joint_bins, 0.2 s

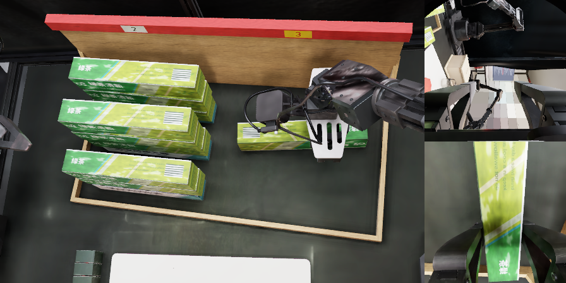R joints -47 10 31 5 45 -52, 249 -225 30, -1 8 -100, 100 2 -1, 35. L joints 71 -16 47 -90 87 32, 158 187 308, -27 -96 -1, 0 -1 100, 52. Camera -17 -214 850, 29 22 -93, 6 -98 -21

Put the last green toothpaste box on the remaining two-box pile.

129 122 127 127 136 130 114 128 128 128 128 128 128 253
